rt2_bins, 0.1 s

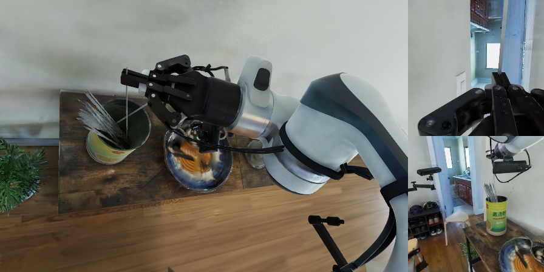R 615 111 434, 28 94 -21, -96 29 3, 3. Camera 447 197 769, 20 -51 -84, -12 -86 49

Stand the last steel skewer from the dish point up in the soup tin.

0 127 126 112 128 128 129 255
